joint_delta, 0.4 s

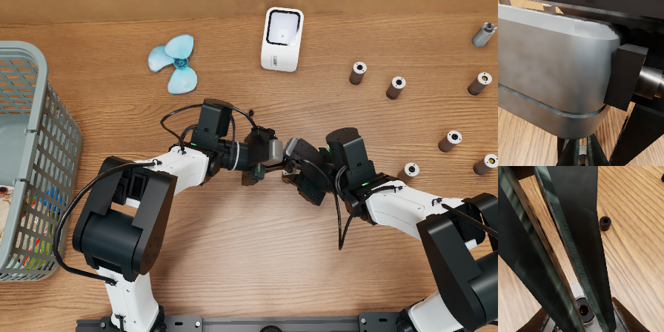R joints 23 99 38 13 -26 -28, 320 -35 44, 37 63 -68, 87 -49 1, 30. L joints -20 115 56 6 64 53, 323 -27 85, -5 -93 -35, -100 6 -2, 3. Camera 33 29 902, 33 3 -94, -1 -100 -4

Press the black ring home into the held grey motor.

R500500500500499500488 L493512500513489465499
